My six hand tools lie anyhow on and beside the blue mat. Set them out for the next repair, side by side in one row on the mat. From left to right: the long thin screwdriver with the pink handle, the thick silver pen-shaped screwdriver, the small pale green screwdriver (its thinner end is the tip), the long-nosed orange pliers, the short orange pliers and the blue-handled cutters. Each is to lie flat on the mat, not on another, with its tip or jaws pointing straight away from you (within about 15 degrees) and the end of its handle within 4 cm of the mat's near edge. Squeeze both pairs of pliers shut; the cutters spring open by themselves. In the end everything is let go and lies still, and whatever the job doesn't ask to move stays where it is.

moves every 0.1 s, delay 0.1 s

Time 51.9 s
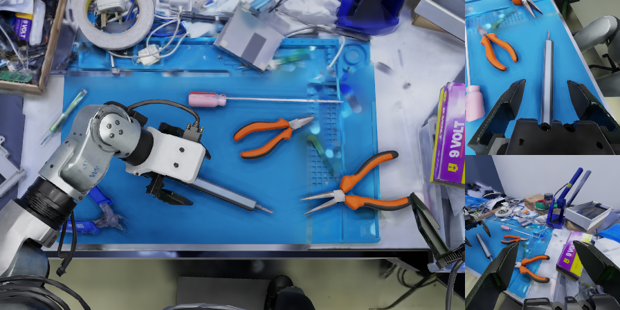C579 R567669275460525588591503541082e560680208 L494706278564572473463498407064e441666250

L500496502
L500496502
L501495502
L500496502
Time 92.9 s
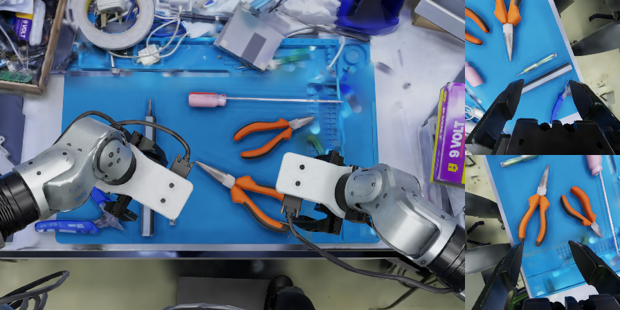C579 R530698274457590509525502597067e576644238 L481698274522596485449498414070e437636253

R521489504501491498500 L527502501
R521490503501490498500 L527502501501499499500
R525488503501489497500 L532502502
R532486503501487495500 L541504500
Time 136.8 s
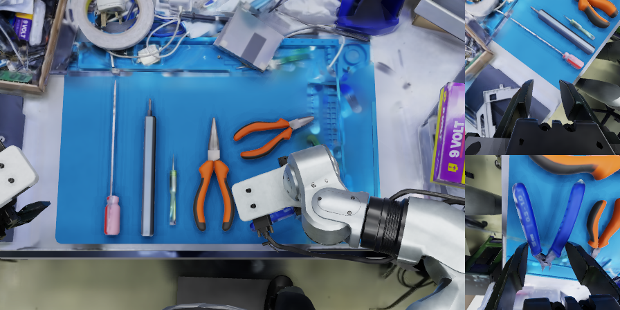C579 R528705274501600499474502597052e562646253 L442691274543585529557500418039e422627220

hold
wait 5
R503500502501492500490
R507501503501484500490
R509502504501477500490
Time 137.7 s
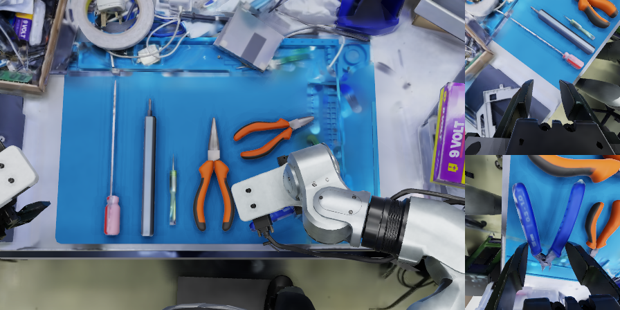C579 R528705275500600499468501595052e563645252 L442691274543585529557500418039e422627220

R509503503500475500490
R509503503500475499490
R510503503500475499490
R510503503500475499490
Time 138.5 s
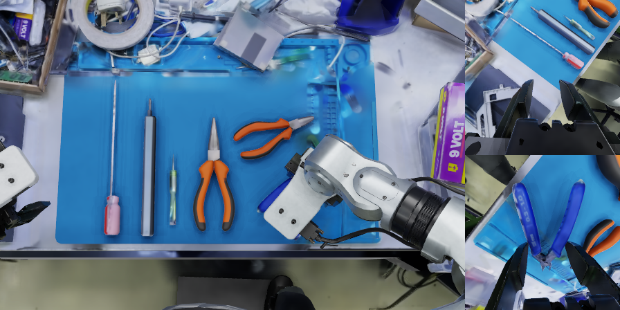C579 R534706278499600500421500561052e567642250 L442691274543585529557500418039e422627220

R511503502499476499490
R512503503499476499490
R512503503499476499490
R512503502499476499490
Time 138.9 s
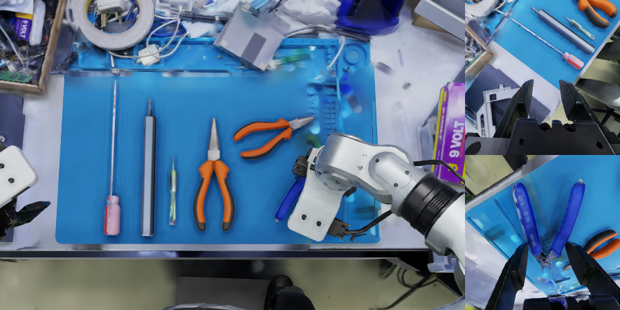C579 R537707280499600500407499536052e566641250 L442691274543585529557500418039e422627220

R512503501499476499490
R512504501499477499490
R512504501499477499490
R510503500499485499490
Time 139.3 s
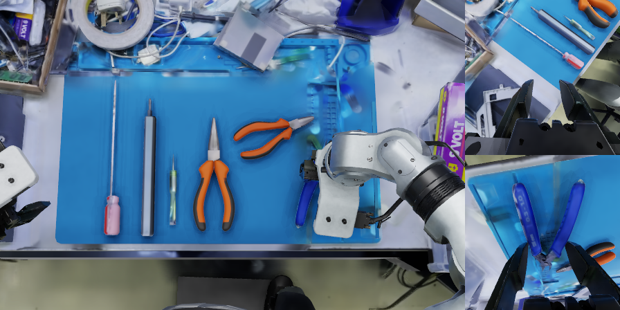C579 R540708281499600500400499508052e565641251 L442691274543585529557500418039e422627220

R508504499499493499490
R503506499
R502508499
R502510498
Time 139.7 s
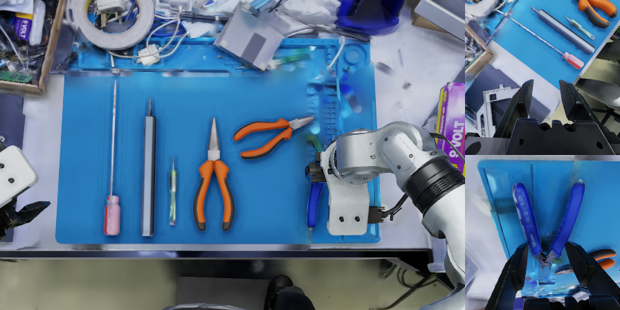C579 R541709281499600500400499501052e564641252 L442691274543585529557500418039e422627220

R503509498
R503506499
R503503499
R502503498
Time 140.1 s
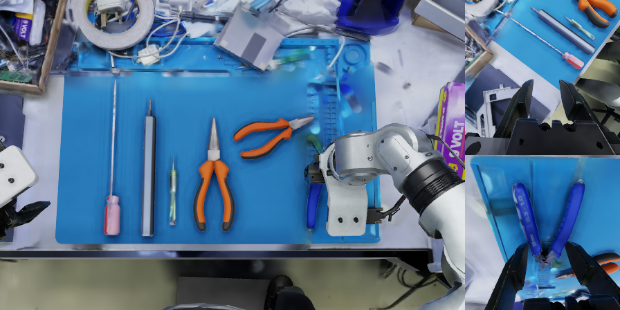C579 R542711282500600500400500501052e564642252 L442691274543585529557500418039e422627220

R502502498
R502502498
R502502498
R501502498
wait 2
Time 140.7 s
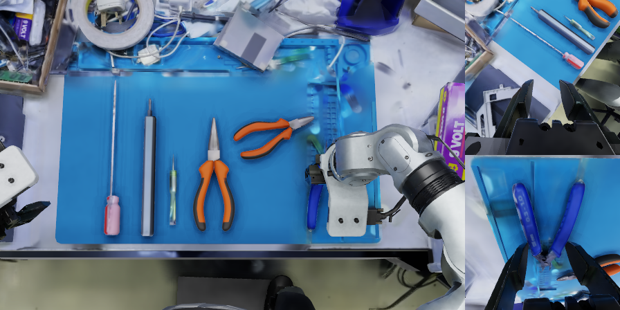C579 R542711281500600499400500502052e564642252 L442691274543585529557500418039e422627220

hold
R500500500500500500530
R500500500500500500530
R500500500500500500524
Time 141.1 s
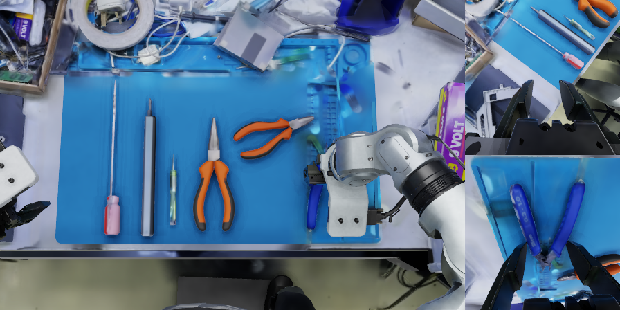C579 R542711281500600499400500502076e564642252 L442691274543585529557500418039e422627220

R500500499500500500506
hold
hold
hold
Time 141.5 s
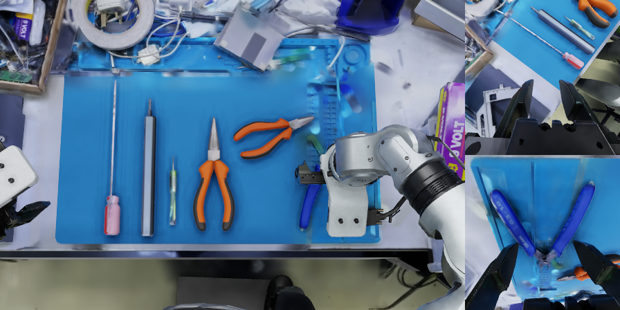C579 R542711281500600499400500502081e564642252 L442691274543585529557500418039e422627220

R500490500
R500481500
R493478504500508500500
R485481508500515501500
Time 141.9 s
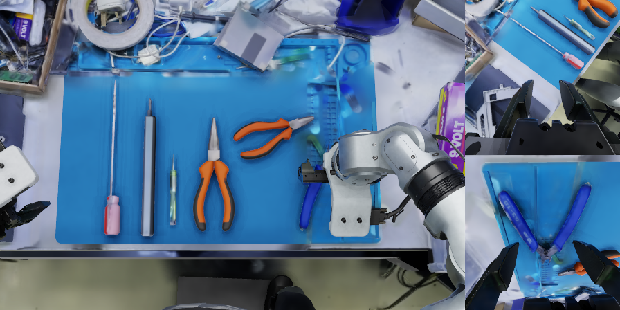C579 R543707281501600499400501504081e564640252 L442691274543585529557500418039e422627220

R481488511500522501500
R480494512500523501500
R481497512500524501500
R481496513501524501500
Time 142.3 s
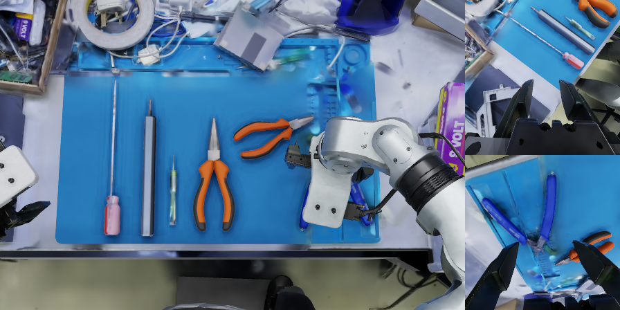C579 R536705284501600498405501530081e562640253 L442691274543585529557500418039e422627220

R482496514501525501500
R481496514501525501500
R481496515501525501500
R482496515502525500500
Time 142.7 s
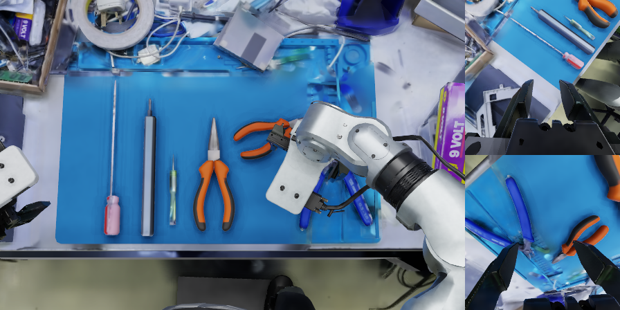C579 R530705287500600497417502556081e558642256 L442691274543585529557500418039e422627220

R482495515502525500500
R483495515502525500500
R484496515502524500500
R487497514502521500500
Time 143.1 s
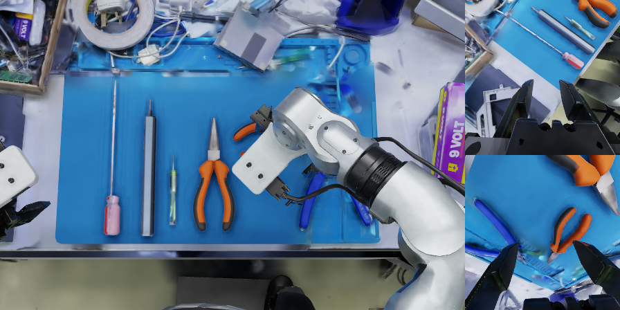C579 R523705291500600498437502577081e552644258 L442691274543585529557500418039e422627220

R490497513502517500500
R492497511502514501500
R492497509502511501500
R492497509502510500500
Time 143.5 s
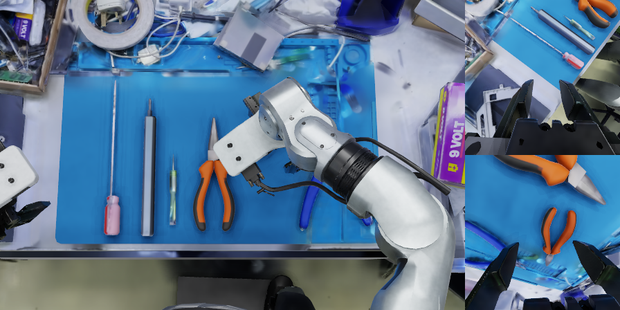C579 R520706293500600498452502588081e547646260 L442691274543585529557500418039e422627220

R492498509502509500500
R493498509501509500500
R495497507501507500500
R497496506502504500500
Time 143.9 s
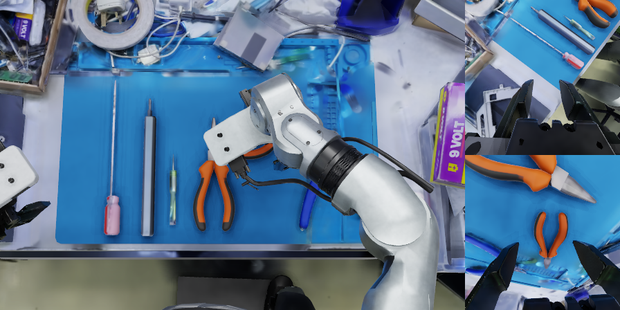C579 R518706295500600498461502592081e544646260 L442691274543585529557500418039e422627220

R499496504
R498496504
R497496504e498493501
R498496504e498493501
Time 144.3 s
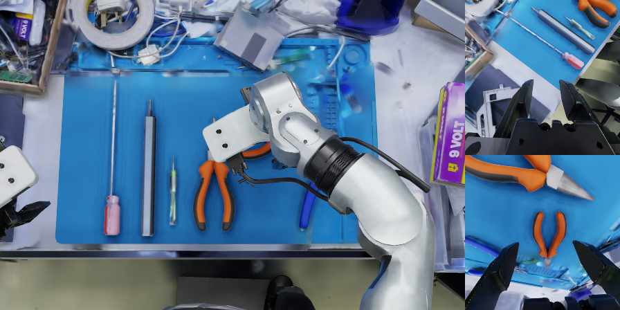C579 R517706295500600499462501593081e544646260 L442691274543585529557500418039e422627220

R499498501
hold
hold
hold
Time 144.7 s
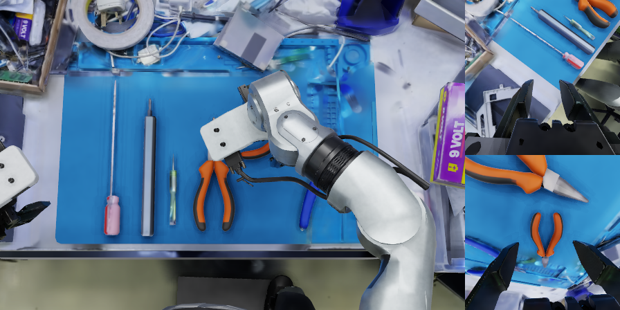C579 R517705296500600499462501593081e543645261 L442691274543585529557500418039e422627220

hold
hold
hold
hold
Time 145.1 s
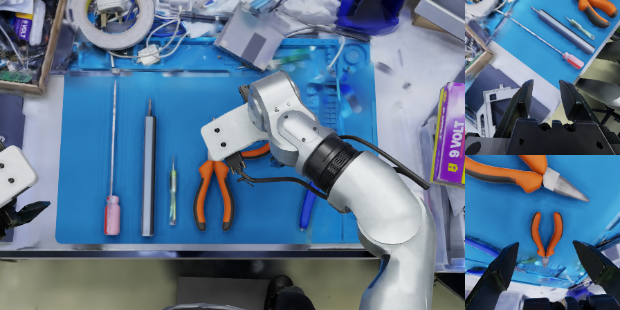C579 R517705296500600500462501593081e543645261 L442691274543585529557500418039e422627220

hold
hold
R500503500500500500489
R500506500500500500489
R499508500500500500493
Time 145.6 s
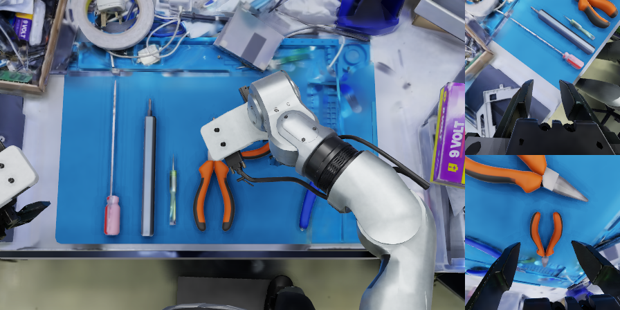C579 R517706296500600500462500593071e543645261 L442691274543585529557500418039e422627220

R500510499
R500510499
R500510498
R501510499
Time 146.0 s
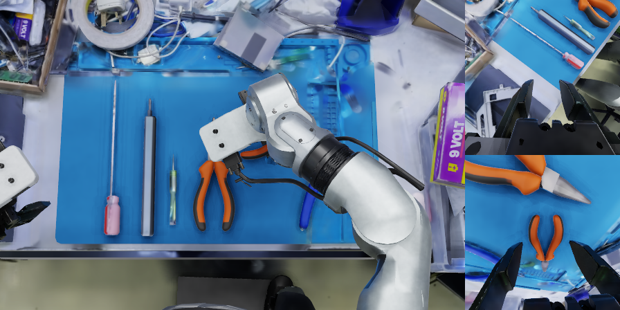C579 R516708296500600500462500593070e542647261 L442691274543585529557500418039e422627220

R501511499
R501508499
R501505499
R501503499
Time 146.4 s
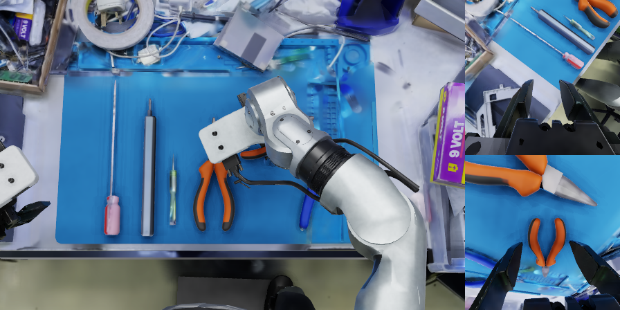C579 R516710296500600500463500593070e542648260 L442691274543585529557500418039e422627220

R501503499
R501503499
R501503499
R501502499
hold
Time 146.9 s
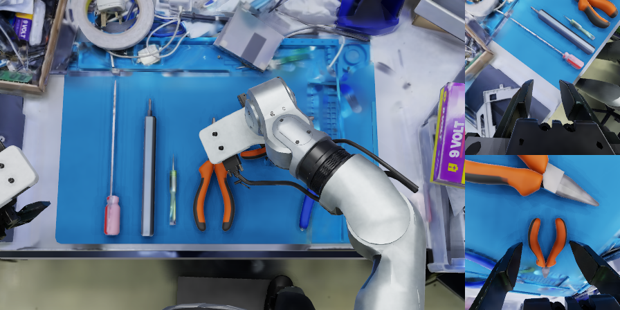C579 R517711296500600500462500593070e541648260 L442691274543585529557500418039e422627220

hold
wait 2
R500500500500500500460
R500500500500500500460
R500500500500500500460
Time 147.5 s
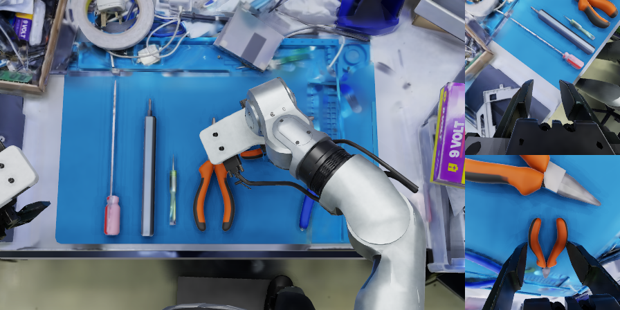C579 R517711296500600500462500593053e541648260 L442691274543585529557500418039e422627220

R500500500499500500460
R500500500499500500460
R500500500500500500460
R500488500
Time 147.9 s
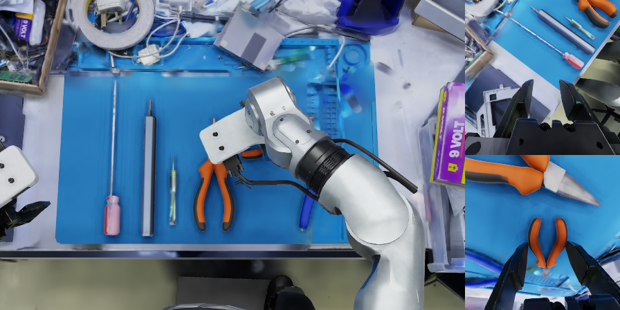C579 R517711296500600499462501592053e542647260 L442691274543585529557500418039e422627220

R500476500
R499479500
R496489499
R496496500
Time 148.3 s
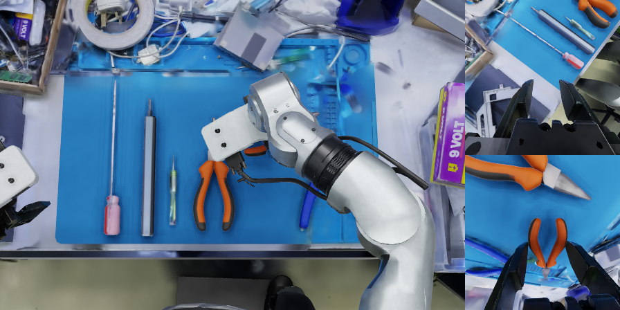C579 R517706295501600500462501592053e543645261 L442691274543585529557500418039e422627220

R498496501
R498496502
R497496502
R498497502
R499498501
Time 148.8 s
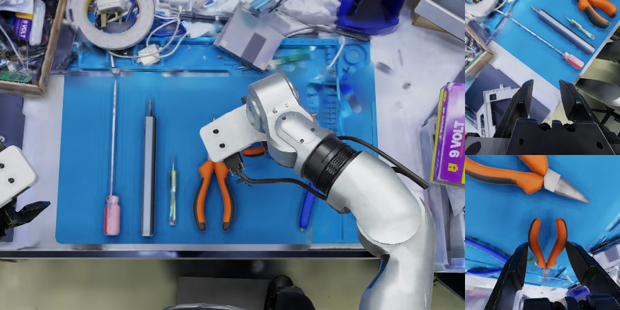C579 R517705296501600500462500593053e543645261 L442691274543585529557500418039e422627220

hold
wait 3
R500500495500492500490
R501501489500485500490
R500503485500479500490
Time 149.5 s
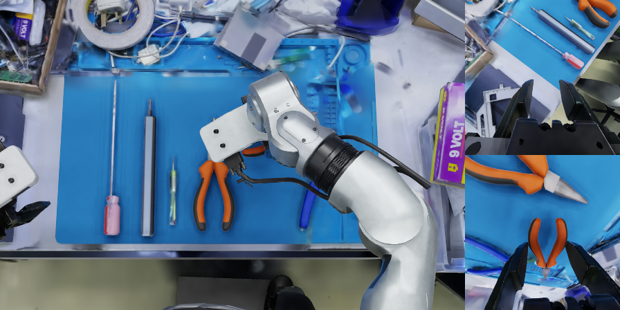C579 R517705294500600499456500590053e545644260 L442691274543585529557500418039e422627220

R500504484500477500490
R500505484499477500490
R500505483499477499490
R500506483499477499490
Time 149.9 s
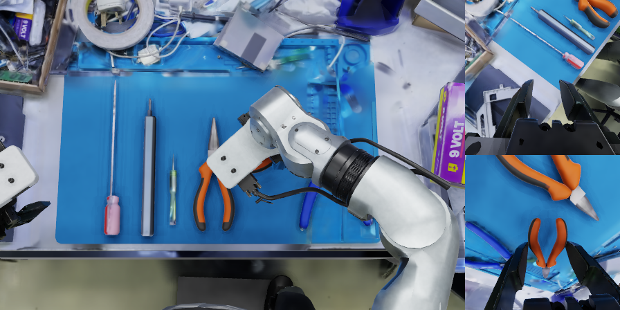C579 R517705290499600499434500575053e549643259 L442691274543585529557500418039e422627220

R501506483500477499490
R501506483500477500490
R501506482499477500490
R500506482499478500490
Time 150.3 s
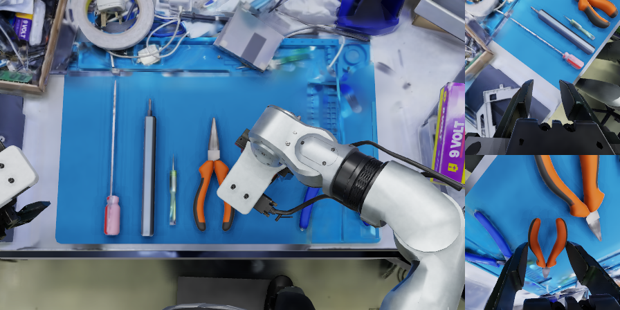C579 R518706285500600500417500555053e552642259 L442691274543585529557500418039e422627220

R500505482499478500490
R501505482499478500490
R501505482499477500490
R501505483499477500490
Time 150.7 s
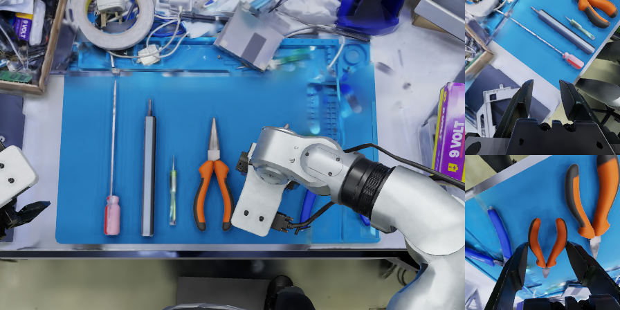C579 R518706279500600499405500532053e554641258 L442691274543585529557500418039e422627220

R501504483500477500490
R501504484500479500490
R500503485500481499490
R500503488499485499490
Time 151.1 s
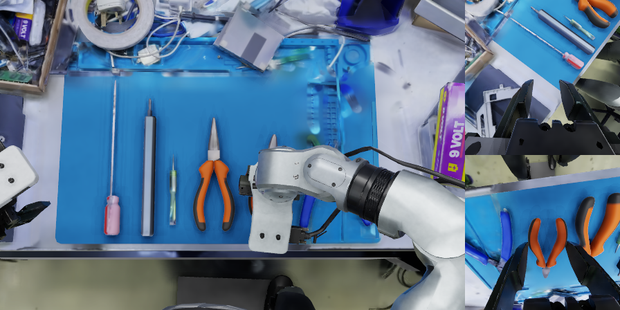C579 R518707275500600499400500507053e556640257 L442691274543585529557500418039e422627220

R500505492499491500490
R501508495499496500490
R501510497
R501512497
